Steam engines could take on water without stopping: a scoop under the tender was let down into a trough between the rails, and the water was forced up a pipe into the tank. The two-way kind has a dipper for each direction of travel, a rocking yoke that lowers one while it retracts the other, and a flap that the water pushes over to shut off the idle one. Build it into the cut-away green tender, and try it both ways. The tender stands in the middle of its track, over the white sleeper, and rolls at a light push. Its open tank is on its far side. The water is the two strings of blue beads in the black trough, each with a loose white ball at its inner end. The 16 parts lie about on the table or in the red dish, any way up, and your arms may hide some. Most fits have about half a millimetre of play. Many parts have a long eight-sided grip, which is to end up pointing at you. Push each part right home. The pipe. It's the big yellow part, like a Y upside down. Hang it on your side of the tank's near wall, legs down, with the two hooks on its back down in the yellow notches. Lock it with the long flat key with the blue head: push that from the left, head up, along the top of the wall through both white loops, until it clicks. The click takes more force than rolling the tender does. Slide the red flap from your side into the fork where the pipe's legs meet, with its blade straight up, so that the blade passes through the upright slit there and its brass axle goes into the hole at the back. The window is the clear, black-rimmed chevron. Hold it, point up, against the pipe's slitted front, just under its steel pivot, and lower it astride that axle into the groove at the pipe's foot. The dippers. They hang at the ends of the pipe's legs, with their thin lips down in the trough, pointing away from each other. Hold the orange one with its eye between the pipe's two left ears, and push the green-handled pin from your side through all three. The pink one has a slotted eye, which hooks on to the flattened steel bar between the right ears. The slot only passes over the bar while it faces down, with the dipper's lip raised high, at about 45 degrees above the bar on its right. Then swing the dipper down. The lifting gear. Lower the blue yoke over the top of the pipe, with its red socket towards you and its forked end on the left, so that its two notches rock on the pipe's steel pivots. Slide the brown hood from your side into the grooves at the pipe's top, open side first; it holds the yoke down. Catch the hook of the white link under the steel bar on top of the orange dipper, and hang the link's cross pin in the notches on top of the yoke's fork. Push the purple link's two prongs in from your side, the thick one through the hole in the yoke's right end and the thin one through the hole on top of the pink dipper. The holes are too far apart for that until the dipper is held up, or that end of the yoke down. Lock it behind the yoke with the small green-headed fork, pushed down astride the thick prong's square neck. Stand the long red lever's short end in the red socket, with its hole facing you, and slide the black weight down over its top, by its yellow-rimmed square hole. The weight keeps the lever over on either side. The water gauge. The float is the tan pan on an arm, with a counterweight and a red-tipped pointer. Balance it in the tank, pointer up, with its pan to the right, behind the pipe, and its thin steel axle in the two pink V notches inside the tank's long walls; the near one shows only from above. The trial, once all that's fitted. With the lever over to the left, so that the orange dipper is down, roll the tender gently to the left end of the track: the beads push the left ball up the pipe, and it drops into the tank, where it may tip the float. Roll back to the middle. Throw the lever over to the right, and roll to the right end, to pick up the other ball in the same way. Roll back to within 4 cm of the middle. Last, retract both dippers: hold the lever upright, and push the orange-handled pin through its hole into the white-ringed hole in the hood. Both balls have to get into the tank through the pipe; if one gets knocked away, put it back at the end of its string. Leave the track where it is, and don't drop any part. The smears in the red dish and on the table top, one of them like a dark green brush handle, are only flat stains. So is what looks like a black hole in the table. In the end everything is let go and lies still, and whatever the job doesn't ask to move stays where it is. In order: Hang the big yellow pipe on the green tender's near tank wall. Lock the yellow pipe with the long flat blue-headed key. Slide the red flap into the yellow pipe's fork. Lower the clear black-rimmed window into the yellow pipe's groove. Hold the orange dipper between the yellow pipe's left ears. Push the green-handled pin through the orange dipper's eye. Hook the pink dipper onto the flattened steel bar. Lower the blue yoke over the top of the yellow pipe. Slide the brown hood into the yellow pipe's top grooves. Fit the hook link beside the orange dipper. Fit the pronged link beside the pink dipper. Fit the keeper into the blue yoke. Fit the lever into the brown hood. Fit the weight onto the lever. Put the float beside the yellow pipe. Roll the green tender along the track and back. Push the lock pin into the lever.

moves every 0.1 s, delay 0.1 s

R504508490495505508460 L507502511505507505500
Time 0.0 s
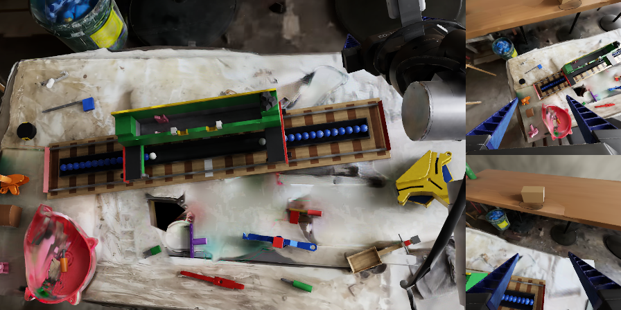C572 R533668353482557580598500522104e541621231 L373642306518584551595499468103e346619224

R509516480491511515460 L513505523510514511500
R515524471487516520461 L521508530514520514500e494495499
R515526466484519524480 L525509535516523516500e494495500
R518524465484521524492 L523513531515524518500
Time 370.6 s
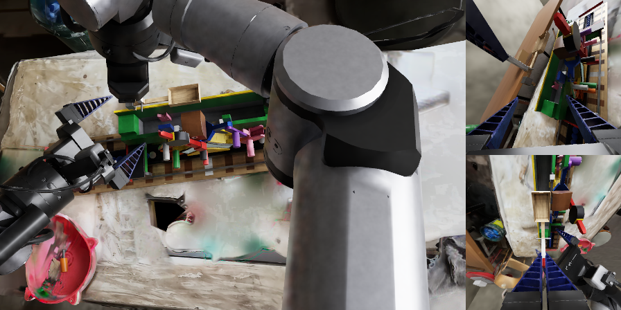C572 R431657325473596499508501400008e502584284 L422678322556541572538565434102e344618227

hold
hold
R501501501
R501502501
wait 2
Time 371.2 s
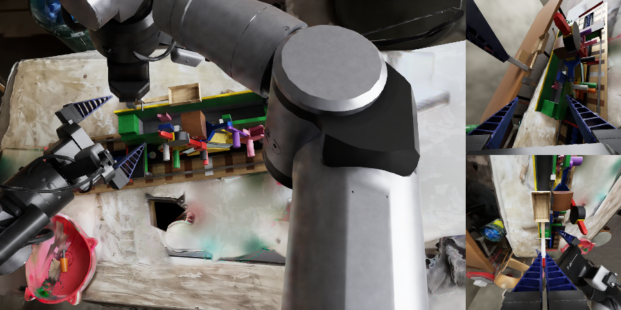C572 R431657326473596499508502400008e502584284 L422678322556541572538565434102e344618227

R501508499
R501514499
R501518498
R501518499
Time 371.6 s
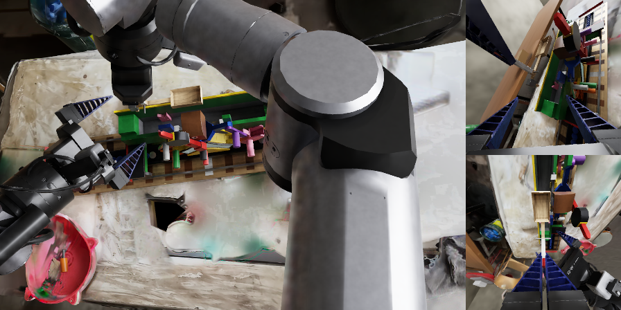C572 R431661326473596499509502400008e502586283 L422678322556541572538565434102e344618227

R501518498
R501517498
R501513497
R502509496
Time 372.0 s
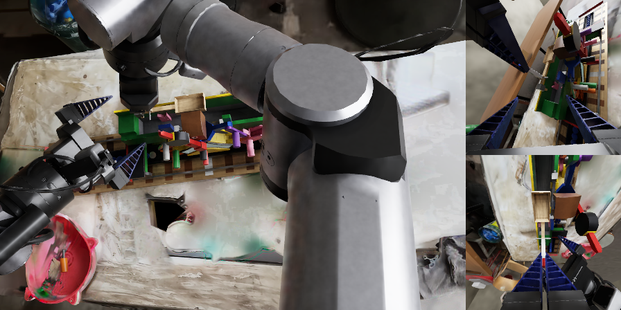C572 R432667325473596499508502400008e501589282 L422678322556541572538565434102e344618227

R501505497
R501502499
hold
hold
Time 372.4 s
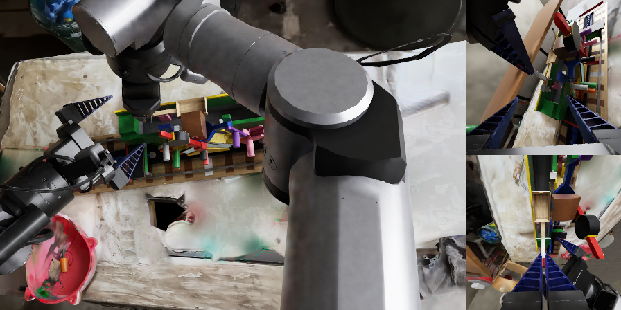C572 R432669324473596499509502400008e501590282 L422678322556541572538565434102e344618227

R501501500
R501502500
R501502500
hold
R500504500
R500507500
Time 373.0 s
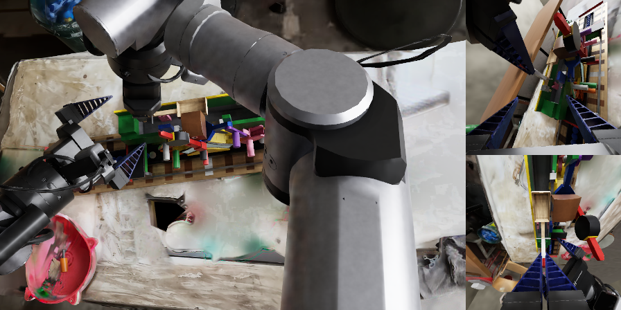C572 R432670324473596499508502400008e501590282 L422678322556541572538565434102e344618227

R500505499
R500504499
R500506500
R500505499
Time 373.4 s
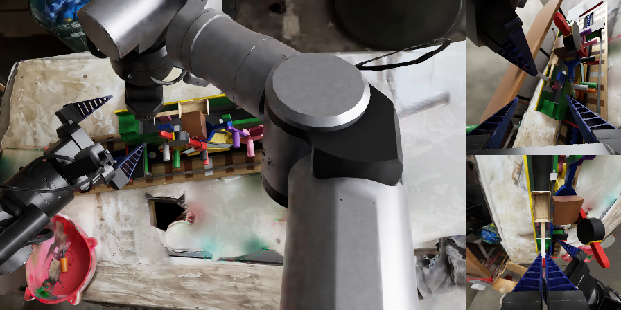C572 R432672324473596499508502400008e500591281 L422678322556541572538565434102e344618227

R500505499
R499506500
R499504500
R500501500
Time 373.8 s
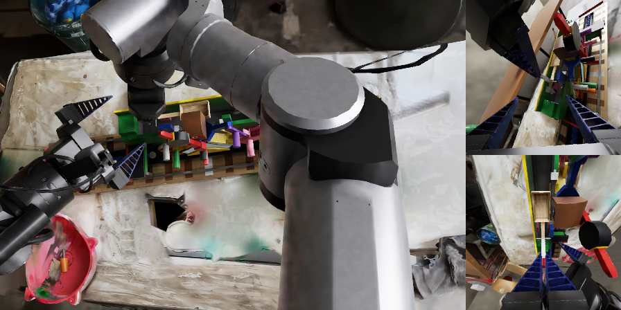C572 R432674324473596499508502400008e500592281 L422678322556541572538565434102e344618227

hold
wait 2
R499502500
R499505500
R500506500
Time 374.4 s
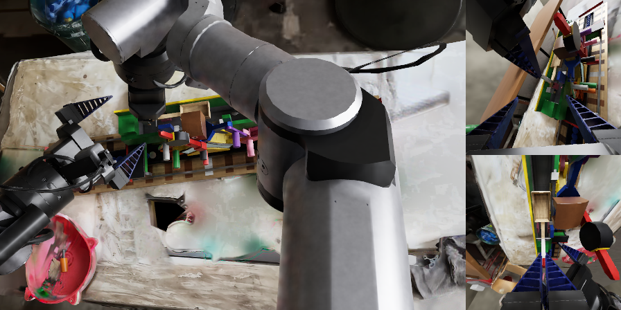C572 R432674324473596499508502400008e499592281 L422678322556541572538565434102e344618227

R500506500
R500506500
R500506500
R500507500
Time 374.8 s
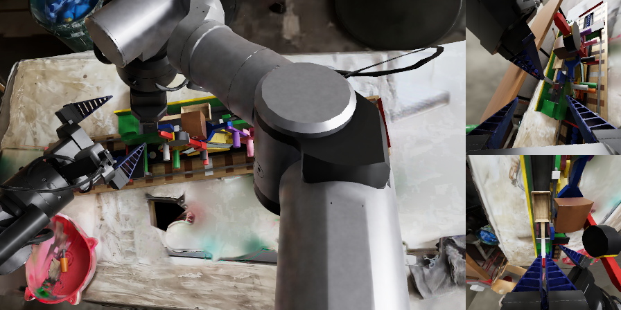C572 R432677324473596499508502400008e498593280 L422678322556541572538565434102e344618227

R500507500
R500507500
R501507501
R500504500
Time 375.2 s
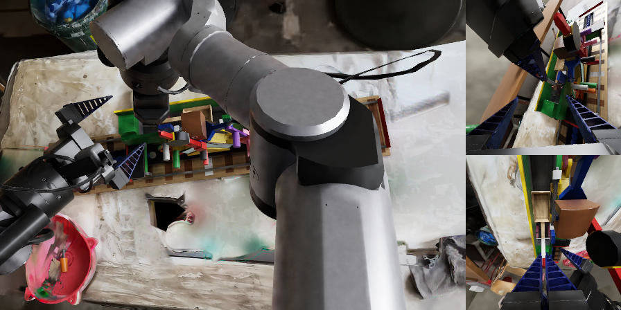C572 R432680324473596499509502400008e497594280 L422678322556541572538565434102e344618227

hold
hold
hold
R500503500
R501506501
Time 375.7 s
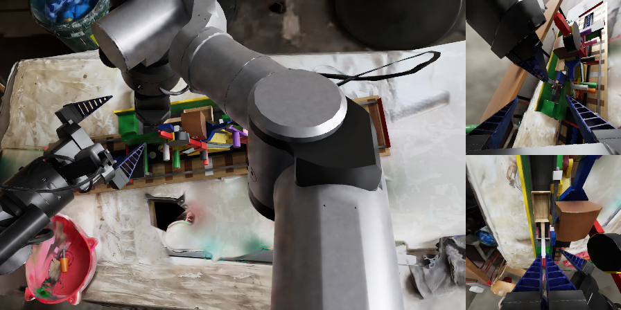C572 R432680324473596499508501400008e496595280 L422678322556541572538565434102e344618227

R502508501
R502507501
R501504500
hold
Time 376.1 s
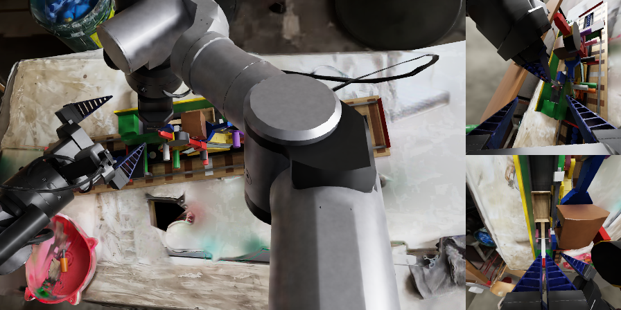C572 R432683324473596499508501400008e496596279 L422678322556541572538565434102e344618227

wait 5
R501501501500501500514
R501501500500501500512
R501500499499500500508
hold
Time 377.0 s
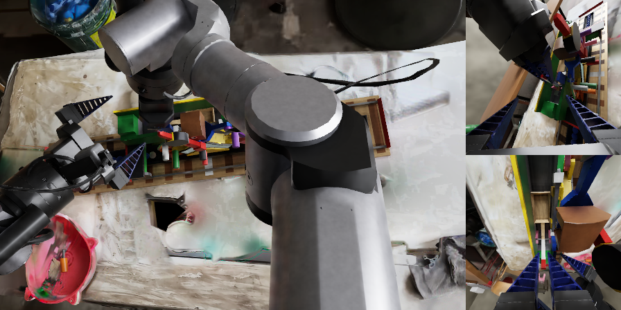C572 R432683324473596499508502400018e496596279 L422678322556541572538565434102e344618227

hold
R498498500
R503484501
R508471501501499500500
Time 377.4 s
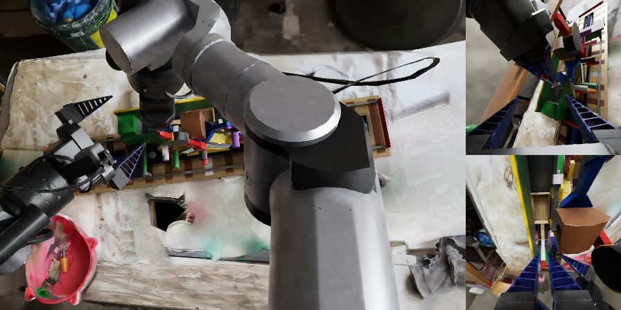C572 R433683324473596499508501400018e497595279 L422678322556541572538565434102e344618227

R517464501505492498500
R523463496508484496500
R531467495511478495500
R535472493513474494500
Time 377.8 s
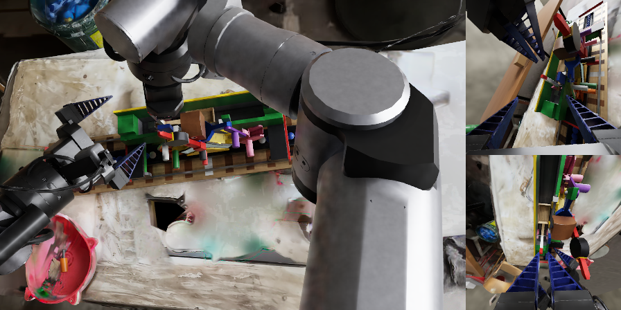C572 R442669324477597503523508403018e510589281 L422678322556541572538565434102e344618227

R540475491514472492500
R541476490515470492500
R543477490516469492500
R545478490516468491500
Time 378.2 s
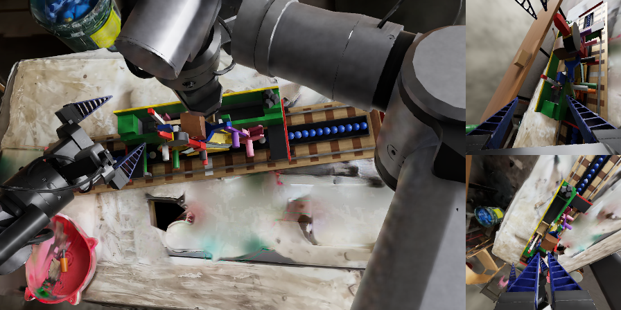C572 R459659321485598516562522425018e527581279 L422678322556541572538565434102e344618227

R546480489516467491500
R546482489517467491500e547486473
R547486488516467491500e547487466
R546487487516467491500
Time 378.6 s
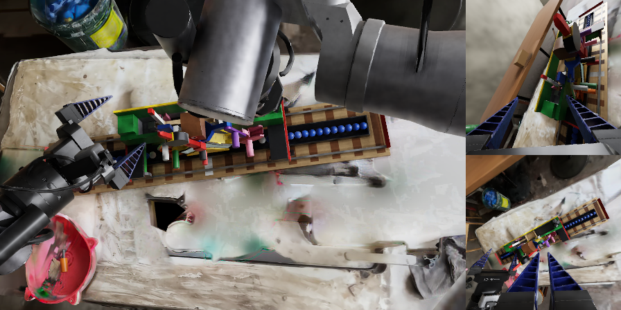C572 R479651317487593533593524470018e546573269 L422678322556541572538565434102e344618227

R545488489516468492500
R544492488515469492500
R540496489513474492500
R535499489510478493500
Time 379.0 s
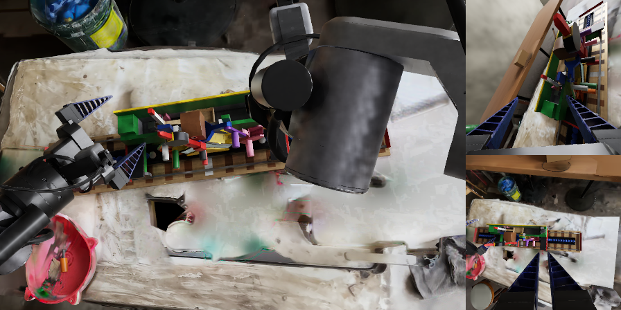C572 R497645313479586547597512522018e562563250 L422678322556541572538565434102e344618227

R527502492508482495500
R523505494507487496500
R512504495503493498500
R505502497
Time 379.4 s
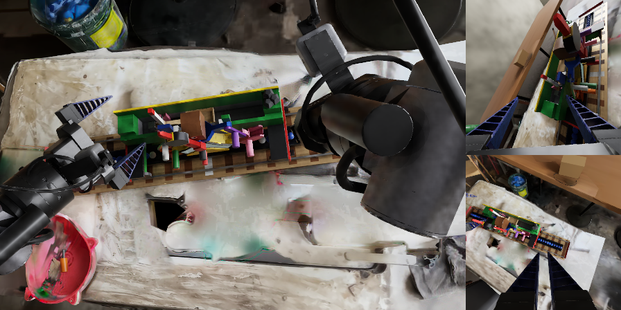C572 R507646311473582551589501546018e567557237 L422678322556541572538565434102e344618227

hold
hold
hold
L500499501503503496460
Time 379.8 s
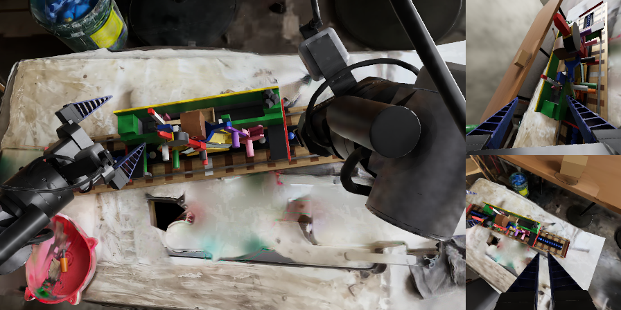C572 R507646310473582551589501546018e567556236 L422678322556541572538565434102e345618227

L500498502505506492460
L497501502502510490460
L497499504502514490460
L496497508499517492468
